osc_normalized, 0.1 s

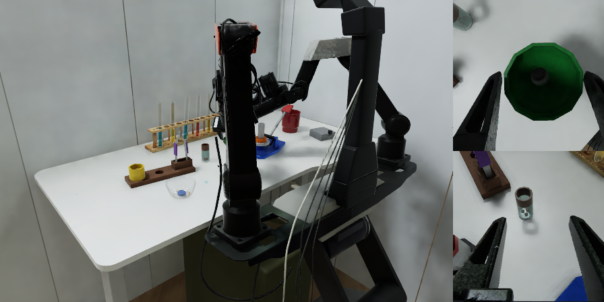R 383 51 137, 51 75 -43, 83 -56 0, 51. L 286 123 123, 40 -43 -81, -74 -67 -1, 65. Camera -496 756 501, 73 -57 -39, -61 -79 0

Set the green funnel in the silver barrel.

[0.017, 0.060, -0.067, 0.000, 0.000, 0.000, -0.10, 0.002, 0.004, -0.007, 0.008, 0.010, 0.000, -0.63]
